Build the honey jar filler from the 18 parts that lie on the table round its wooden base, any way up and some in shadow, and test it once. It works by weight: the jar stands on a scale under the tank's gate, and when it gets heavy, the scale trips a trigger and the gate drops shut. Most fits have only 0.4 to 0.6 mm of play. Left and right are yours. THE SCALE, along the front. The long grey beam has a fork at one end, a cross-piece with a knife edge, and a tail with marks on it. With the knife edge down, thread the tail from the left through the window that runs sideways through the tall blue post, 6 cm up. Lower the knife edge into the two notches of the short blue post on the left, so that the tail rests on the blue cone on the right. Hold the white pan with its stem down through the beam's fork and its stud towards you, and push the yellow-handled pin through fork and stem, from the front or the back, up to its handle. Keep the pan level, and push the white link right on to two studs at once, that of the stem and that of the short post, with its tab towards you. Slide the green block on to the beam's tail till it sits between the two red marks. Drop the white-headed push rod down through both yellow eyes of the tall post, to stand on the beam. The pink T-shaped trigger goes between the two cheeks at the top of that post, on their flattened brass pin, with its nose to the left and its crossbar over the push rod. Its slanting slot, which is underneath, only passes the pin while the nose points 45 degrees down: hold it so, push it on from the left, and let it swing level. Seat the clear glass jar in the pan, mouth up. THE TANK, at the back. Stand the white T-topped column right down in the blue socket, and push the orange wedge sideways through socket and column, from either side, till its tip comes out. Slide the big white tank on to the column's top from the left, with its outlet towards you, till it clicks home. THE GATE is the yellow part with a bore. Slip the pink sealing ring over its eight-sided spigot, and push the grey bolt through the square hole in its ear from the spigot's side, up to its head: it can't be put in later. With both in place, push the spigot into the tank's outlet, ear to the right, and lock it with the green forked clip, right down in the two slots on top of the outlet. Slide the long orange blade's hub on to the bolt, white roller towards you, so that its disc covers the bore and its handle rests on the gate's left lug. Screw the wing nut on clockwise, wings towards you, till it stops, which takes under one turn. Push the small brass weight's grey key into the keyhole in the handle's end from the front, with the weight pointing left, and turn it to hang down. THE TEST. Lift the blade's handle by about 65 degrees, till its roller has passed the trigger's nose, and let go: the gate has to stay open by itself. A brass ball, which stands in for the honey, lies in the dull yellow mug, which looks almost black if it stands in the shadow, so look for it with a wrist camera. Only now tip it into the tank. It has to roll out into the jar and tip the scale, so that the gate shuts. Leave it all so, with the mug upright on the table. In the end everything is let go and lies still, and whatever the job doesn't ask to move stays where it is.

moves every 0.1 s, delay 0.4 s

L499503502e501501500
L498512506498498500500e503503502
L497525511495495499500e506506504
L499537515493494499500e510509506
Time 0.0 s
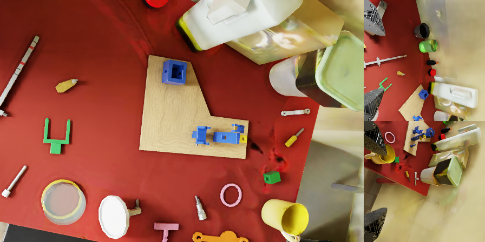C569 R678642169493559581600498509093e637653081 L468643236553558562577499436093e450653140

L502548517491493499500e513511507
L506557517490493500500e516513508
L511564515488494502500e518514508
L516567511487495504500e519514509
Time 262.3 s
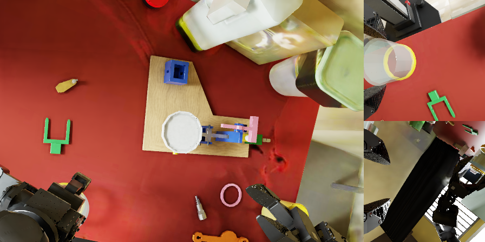C569 R591652216419479554483419443063e680611124 L518697209521597486555500583080e441580201

R500502499
R499502498
R499502498
R499502498
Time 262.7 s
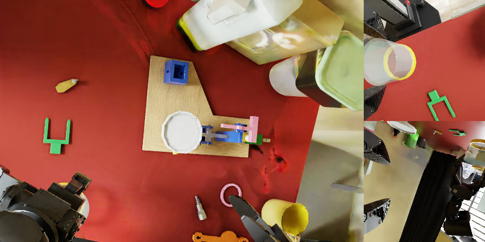C569 R587659213427486567486407465063e680612121 L518697209521597486555500583080e441580201

R499501499
hold
hold
hold
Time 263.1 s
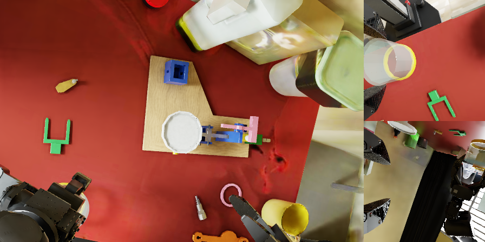C569 R587659213427486567486407465063e680612121 L518697209522597486555500583080e441580201

L501501499499499500490e500501500
L504501495496495497490e495507496
L508502491492490493490e487515488
L514501488488485488490e480524481
L522499486485481484490e477532475
L531496487482479480490e477541470
L540490489480477475490e480549466
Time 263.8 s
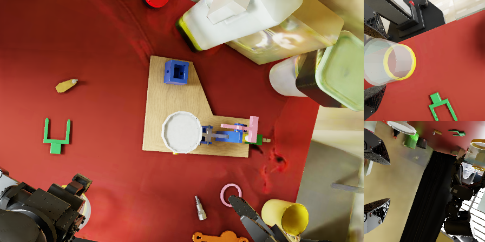C569 R587659213427486567486407466063e680612121 L520697207527594482550502586080e438584198

L547484494479476472490e484554463
L553475499479475468490e493552466
L557468508479475465490e501557467
L554465512478476465490e509565464
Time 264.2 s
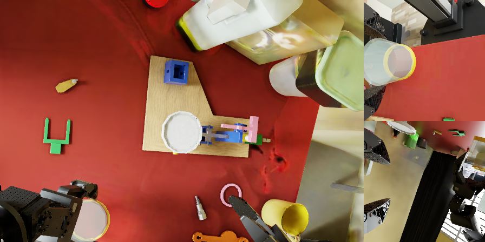C569 R587659213427486567486407466063e680612121 L535693200563573471524517596080e431601186

L549462518479479465490e517564468
L543460521481481466490e524560471
L537463523483482469490e529554474
L531466522484484472490e531547478
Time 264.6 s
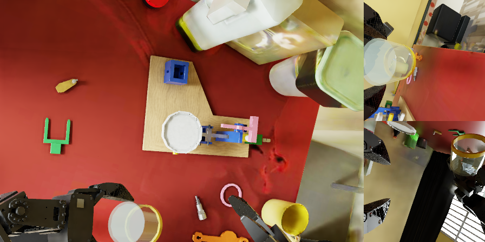C569 R587659213427486567486407466063e680612121 L554682202593532481506536593080e430622173

L525472520486487475490e531540483
L519478516489491480490e528531488
L514485511492494486490e522522492
L508491507495496492490e513512495
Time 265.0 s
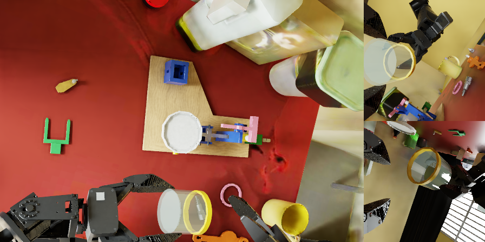C569 R587659213427486567486407466063e680612121 L570666211599486504505556583080e439643163

L503497503498498497490e505505498
hold
hold
hold
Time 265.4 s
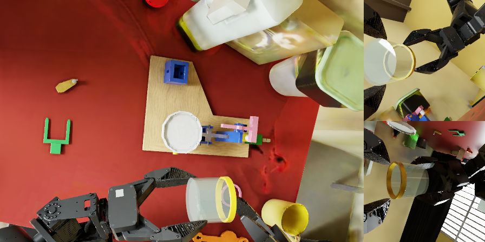C569 R587659213427486567486407466063e680612121 L576659216593467516509564577080e448653159

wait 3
R500500500500500500529
R500500500500500500529
R500500500500500500523
R500500500500500500510
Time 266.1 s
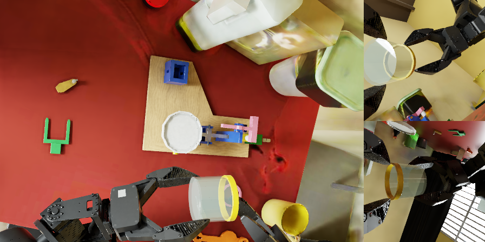C569 R587659213427486567486407466063e680612121 L576659216593466517509564577080e449654159

hold
hold
hold
hold
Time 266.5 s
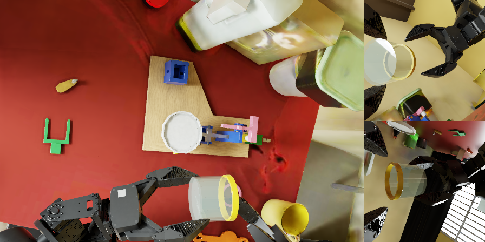C569 R587659213427486567486407466092e680612121 L576659217593466517509564576080e449654159

R497500503
R494499506
R493498507
R494497508
R494496508
R495495508
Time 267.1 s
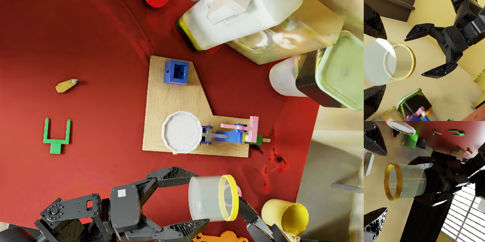C569 R585660214427487567486407466092e680613123 L576659217593466517509564576080e449654159

R496495507
R497495507
R498495505
R498496505
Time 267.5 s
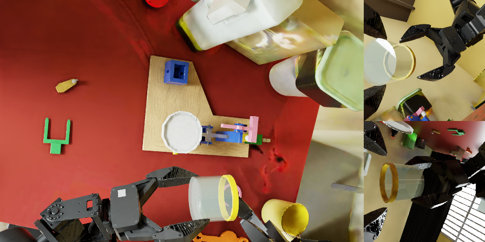C569 R583659215426487567486407467092e679614125 L576659217593466517509564576080e449654159

R498496506
R498496506
R499496506
R499496506
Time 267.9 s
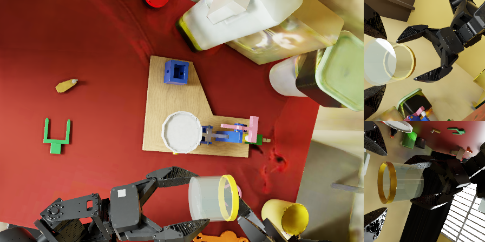C569 R581659217426487566487407467092e679614127 L576659217593466517509564576080e449654159

R499496505
R499496505
R499496505
R499496505
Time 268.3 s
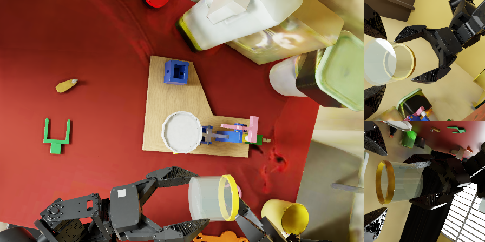C569 R580659218426487566487407467092e679615128 L576659217593466517509564576080e449654159

R500496505
R500496505
R500497505
R500497505
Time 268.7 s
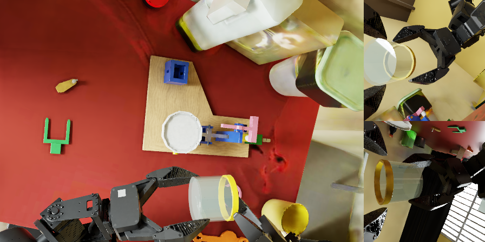C569 R579659218426487566487407467092e678615129 L576659217593466517509564576080e449654159

R500497505
R500496505
R500496505
R500496505
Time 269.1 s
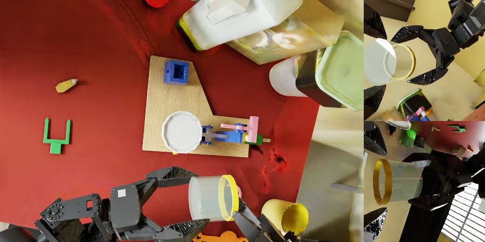C569 R579658219426487566487407467092e678615130 L576659217593466517509564576080e449654159

R500496504
R501497504502500500460
R501497503502500500460
R501497503501500500460
